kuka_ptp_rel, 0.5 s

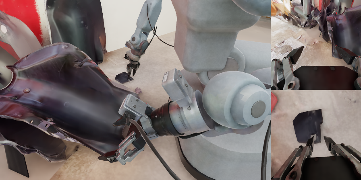R joints -38 17 -61 85 140 10 26, 232 -539 31, 16 -22 -96, -80 -60 0, 36. L joints 116 -75 -72 -135 -21 32 37, 304 331 376, 79 -22 -57, -26 -97 1, 101. Camera 246 652 750, -3 -82 -58, -100 4 0

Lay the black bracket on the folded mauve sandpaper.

R: PTP_REL {A1 -0.35, A2 1.73, A3 -0.15, A4 -2.52, A5 0.13, A6 -0.27, A7 -0.91}
R: GRIP(36.0)
